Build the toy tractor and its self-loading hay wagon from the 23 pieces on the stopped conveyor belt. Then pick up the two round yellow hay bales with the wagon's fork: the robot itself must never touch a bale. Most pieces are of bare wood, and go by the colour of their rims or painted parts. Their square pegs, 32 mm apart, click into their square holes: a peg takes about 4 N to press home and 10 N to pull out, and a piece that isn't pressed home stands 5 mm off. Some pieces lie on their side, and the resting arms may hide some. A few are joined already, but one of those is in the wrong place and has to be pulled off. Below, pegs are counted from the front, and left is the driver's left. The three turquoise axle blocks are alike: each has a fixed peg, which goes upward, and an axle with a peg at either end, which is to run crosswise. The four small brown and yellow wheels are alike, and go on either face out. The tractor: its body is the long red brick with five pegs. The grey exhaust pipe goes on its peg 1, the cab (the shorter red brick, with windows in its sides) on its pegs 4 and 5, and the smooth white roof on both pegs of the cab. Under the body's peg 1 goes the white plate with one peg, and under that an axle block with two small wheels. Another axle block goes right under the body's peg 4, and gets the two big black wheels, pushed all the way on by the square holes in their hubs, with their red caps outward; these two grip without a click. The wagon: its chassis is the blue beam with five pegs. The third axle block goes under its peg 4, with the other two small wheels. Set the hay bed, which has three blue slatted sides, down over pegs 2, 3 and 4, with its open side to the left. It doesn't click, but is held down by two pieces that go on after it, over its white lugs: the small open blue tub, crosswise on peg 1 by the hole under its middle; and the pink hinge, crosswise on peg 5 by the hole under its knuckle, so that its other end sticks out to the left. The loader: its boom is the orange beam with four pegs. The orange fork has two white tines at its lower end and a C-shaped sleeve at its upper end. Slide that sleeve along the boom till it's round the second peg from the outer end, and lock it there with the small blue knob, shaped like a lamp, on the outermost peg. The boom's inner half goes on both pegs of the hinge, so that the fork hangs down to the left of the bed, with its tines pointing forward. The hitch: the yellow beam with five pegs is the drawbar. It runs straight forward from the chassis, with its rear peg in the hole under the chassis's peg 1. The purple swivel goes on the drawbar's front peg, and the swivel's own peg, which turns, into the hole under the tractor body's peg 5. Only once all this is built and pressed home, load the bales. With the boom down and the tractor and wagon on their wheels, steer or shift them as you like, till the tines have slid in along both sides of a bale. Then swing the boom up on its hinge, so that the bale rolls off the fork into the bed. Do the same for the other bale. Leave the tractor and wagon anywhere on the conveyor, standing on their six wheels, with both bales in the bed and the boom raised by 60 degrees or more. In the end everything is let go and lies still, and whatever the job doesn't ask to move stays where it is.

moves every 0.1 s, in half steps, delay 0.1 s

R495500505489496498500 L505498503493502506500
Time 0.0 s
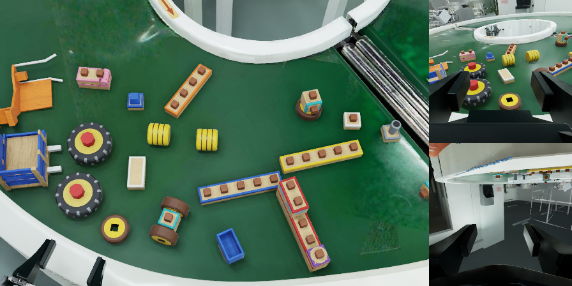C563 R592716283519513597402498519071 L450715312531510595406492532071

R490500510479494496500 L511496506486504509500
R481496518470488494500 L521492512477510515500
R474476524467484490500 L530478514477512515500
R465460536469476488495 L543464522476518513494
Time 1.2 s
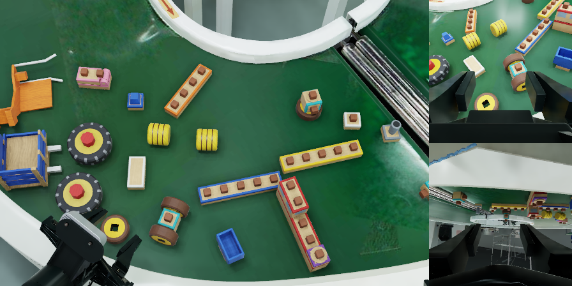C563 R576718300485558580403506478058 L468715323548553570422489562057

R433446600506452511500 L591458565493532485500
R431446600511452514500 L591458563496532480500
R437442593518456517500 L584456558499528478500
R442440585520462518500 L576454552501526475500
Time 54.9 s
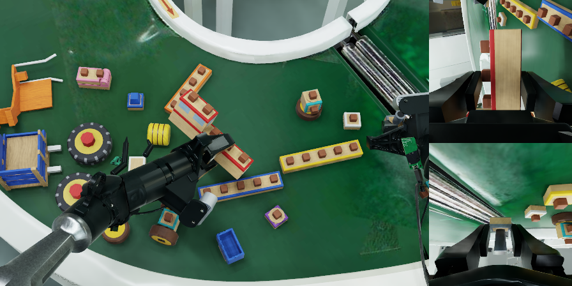C563 R590738379494571570401501490031 L509715355574539555537408515043

hold
R472494492497494505490 L502502500
R442486485495488507490 L504504499500502498490
R407478474494478511490 L504504497498502498490
R383472467495470513490 L505506497
R365468458495464517490 L507508496495504497490
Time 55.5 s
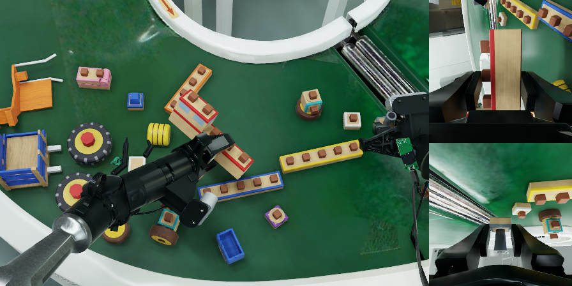C563 R582735376487572568401497484031 L509715355574539555537408516043

R355466452496460519490 L507508494495504497490
R354462444496460519490 L509510494495506497490
R353458439496458521490 L509510494498506498490
R355456432496456521490 L509510494498506498490
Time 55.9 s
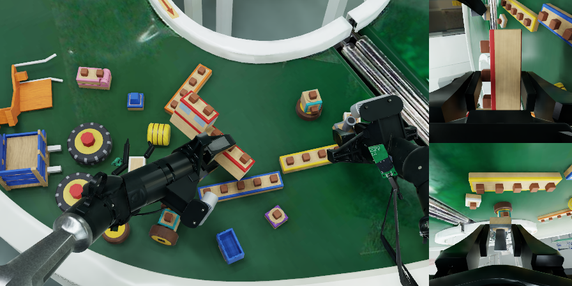C563 R560727369466570563408488464031 L510715355575539554535408518043

R356454428497456523490 L509510494496504499490
R364452424499456525490 L509510494495504497490
R369452421499458525490 L511510492495506497490
R386456423499460523490 L511510492497506496490
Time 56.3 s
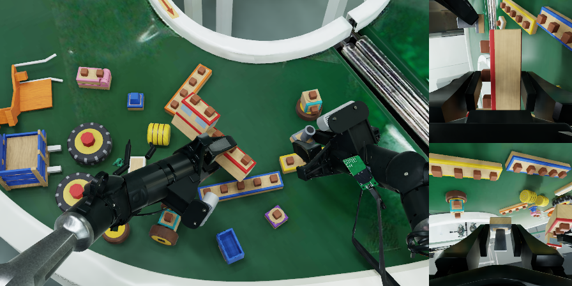C563 R540717359446564555420481444031 L510716355575539553535408519043

R398460429499464523490 L511508492497506496490
R413468436496468521490 L509508492498506498490
R425476442496472519490 L509506494495504497490
R446488458493480514490 L509506494
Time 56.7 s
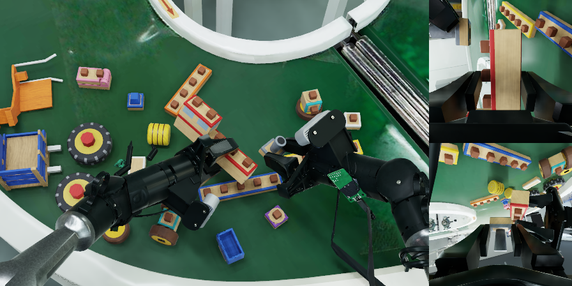C563 R527709350433557548432477431031 L511717354576539552534408520043

R463500471492486512490 L509504494
R474508481490490510490 L507504494
R476510482489492508490 L507502494
R478510484489492508490 L507502494
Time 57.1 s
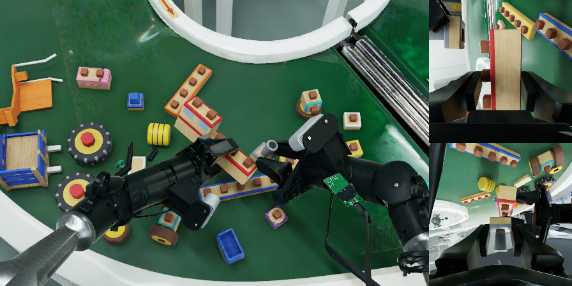C563 R524707348430555546435477428031 L511717354576540551533408521043

R478510484489492508490 L507504496
R483510487489494508490 L505502497
R488510492493496506490 L504502497
R493508497
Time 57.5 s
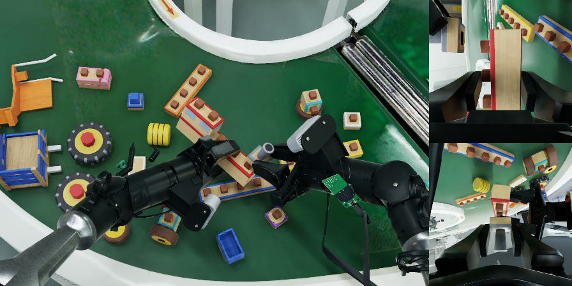C563 R522707346427554543437473427031 L512718353577539550533408521043

R498506498
hold
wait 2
R502510498501498504490
R503518495500496510490
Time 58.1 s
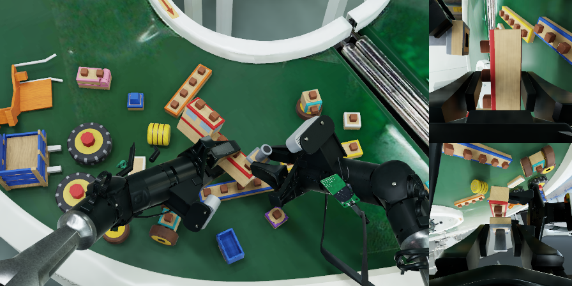C563 R521708346426553542438472427031 L512718353577539550533408521043

R502514500502496510490
R499506504506498507490
R499498504505500505490
R500496502
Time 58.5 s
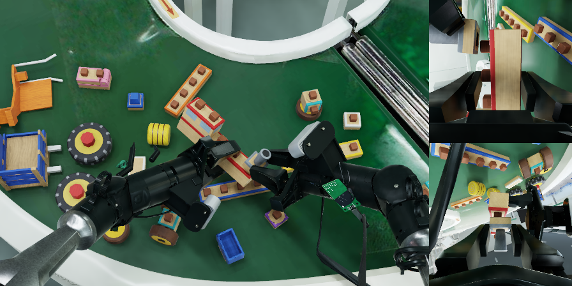C563 R520710346423550541441469425031 L512718353577539550533408521043

hold
R503498504
R503498504
R505498503
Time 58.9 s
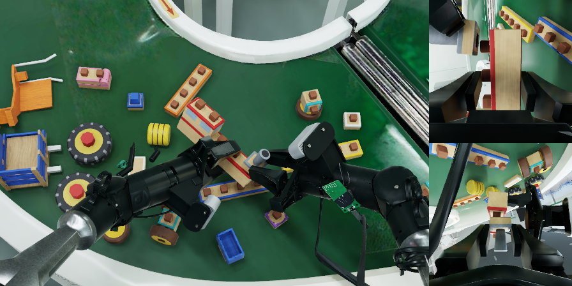C563 R520710346423549541441469425031 L512718353577539550533408521043

R504498501
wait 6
R496500501
R494504499500498500490
R491508498
R489514496 L500498500
R490516500 L502496500
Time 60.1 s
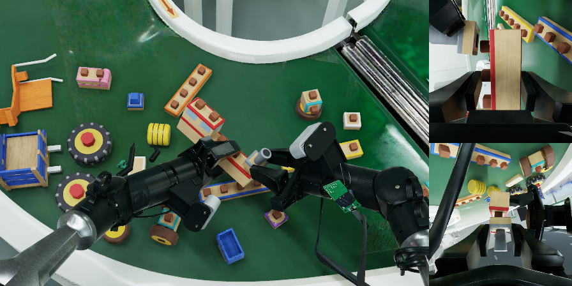C563 R521711346423548542441470425031 L512718353577539550533408521043

R490514502 L504496499502502500490
R494514511 L505494497
R495512517 L509492492502504498490
R506516521498502498490 L507488494
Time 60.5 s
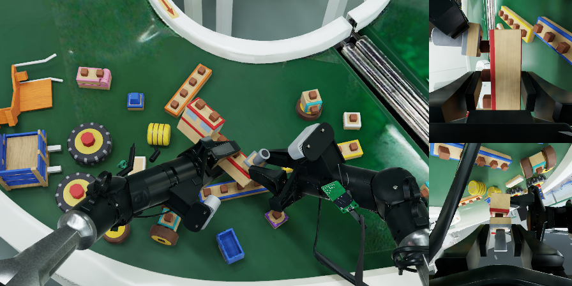C563 R520712347423548542441470425031 L512718353577540549534408521043

R517520521497504496490 L505486497
R512516518 L509484494
R508512517500502498490 L512482489503504495490
R491506506498498498490 L516484487503506495490
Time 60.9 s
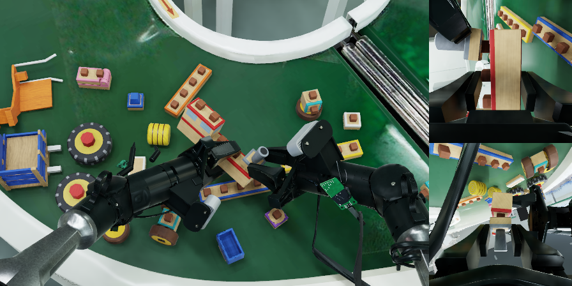C563 R520712348423548541441469425031 L512719353577540549534408521043

R473502495498494500490 L521484483503508495490
R481506498498496498490 L521482481503508495490
R490512502496498499490 L519480484503508495490
R496518503487496497490 L516476487505506493490
